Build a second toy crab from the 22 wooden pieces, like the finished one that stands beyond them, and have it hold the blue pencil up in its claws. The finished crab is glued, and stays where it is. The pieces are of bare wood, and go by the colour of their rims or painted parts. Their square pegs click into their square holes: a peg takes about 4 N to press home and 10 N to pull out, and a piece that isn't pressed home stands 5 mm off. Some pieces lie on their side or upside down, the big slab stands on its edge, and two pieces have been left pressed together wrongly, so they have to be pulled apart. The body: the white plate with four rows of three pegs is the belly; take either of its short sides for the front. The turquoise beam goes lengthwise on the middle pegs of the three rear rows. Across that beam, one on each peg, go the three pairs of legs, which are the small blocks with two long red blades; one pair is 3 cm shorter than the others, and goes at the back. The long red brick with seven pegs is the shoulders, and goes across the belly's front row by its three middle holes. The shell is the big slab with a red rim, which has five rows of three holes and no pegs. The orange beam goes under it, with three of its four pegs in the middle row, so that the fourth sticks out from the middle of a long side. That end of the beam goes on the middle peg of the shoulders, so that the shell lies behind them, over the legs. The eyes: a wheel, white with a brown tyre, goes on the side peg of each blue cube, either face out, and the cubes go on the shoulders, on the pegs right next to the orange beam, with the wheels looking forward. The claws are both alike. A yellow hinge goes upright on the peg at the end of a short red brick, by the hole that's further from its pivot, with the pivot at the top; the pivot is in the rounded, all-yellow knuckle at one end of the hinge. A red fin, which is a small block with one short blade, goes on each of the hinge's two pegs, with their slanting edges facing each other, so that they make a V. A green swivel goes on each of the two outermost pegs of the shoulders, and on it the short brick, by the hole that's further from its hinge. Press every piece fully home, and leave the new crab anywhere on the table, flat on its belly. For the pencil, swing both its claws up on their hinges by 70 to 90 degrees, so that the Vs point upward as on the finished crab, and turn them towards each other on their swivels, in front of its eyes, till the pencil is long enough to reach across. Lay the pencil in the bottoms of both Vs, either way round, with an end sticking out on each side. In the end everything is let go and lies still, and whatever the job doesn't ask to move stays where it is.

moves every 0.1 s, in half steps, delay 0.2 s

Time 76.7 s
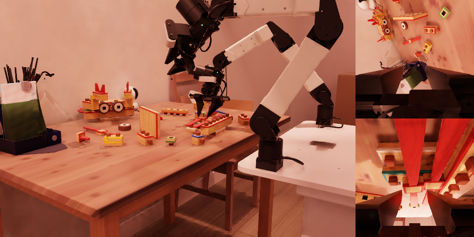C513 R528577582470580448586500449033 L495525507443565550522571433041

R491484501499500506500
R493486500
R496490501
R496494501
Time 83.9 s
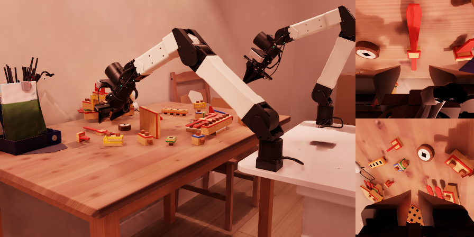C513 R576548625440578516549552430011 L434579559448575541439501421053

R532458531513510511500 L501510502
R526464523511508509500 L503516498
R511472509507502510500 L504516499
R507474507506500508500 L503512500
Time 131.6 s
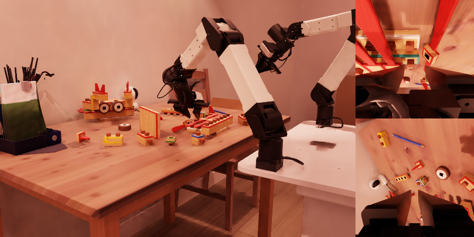C513 R589539636440571536536564433011 L517580583530577556412500548039

L502494503
L501494504
L501494504
L501494504
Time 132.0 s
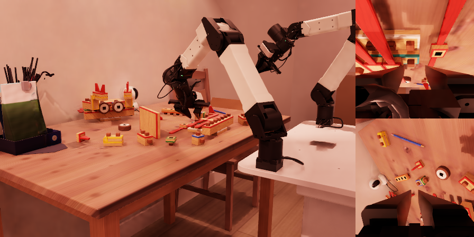C513 R589539636440571536536564433011 L517580583531577556412500548039

L499494506
L500496503
L500496503
L500496503
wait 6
L496500501
L490482500
L483464500497500502500
L466478500489498505500
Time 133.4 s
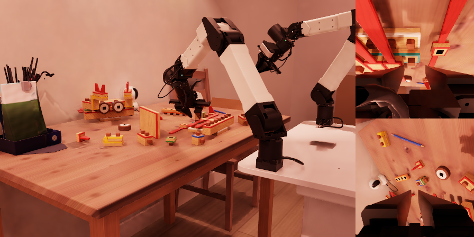C513 R589539636440571536536564433011 L518579583532576556413501549039

L455504496484498509500
L453528490483496510500
L462528488484498509500
L474518494490498507500
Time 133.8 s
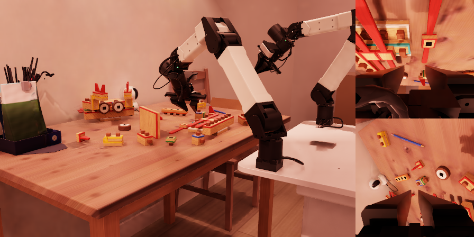C513 R589539636440571536536564433011 L511575584529580552412500548039

L479518498491498504515
L479520498491500504515
L480522497492500506508
L482522496492500506500
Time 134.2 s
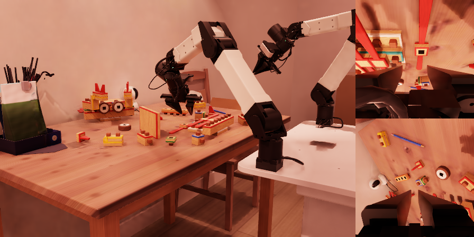C513 R589539636440571536536564433011 L508576585527583549412500548049

L482520498492498506500
L480522497492498506500
L485520496494498505500
L489516495
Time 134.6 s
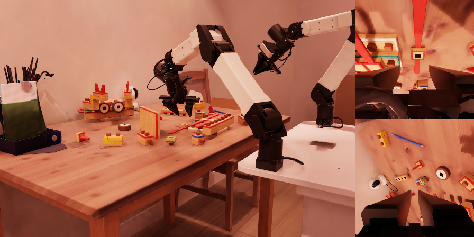C513 R589539636440571536536564433011 L506579585525585546412500548053

L489512495
L492510496
L492512496
L495508496
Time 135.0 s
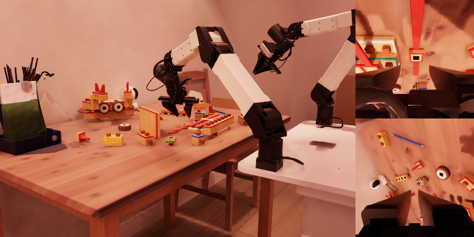C513 R589539636440571536536564433011 L505579585525585546412500547053

L496506498
hold
hold
hold
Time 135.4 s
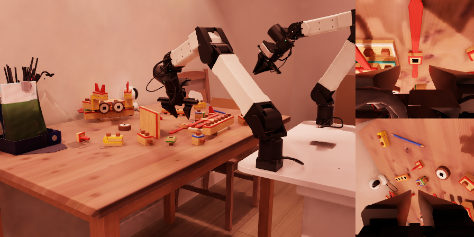C513 R589539636440571536536564433011 L504581585524586545412500547053

hold
L504520509
L508542519
L508546521
L512538521
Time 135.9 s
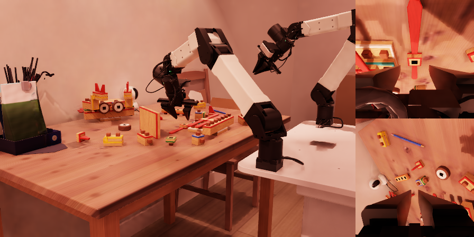C513 R589539636440571536536564433011 L504584586523586545412499547053

L509522516
L504512512
L502506506
L501502504
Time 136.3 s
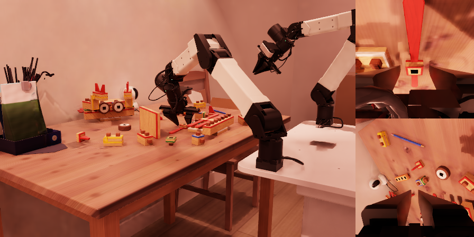C513 R589539636440571536536564433011 L506590588524586544412499548053

L501500504502500499465
L501500502502500499465
L501500502500500497479
L501500502500498497489
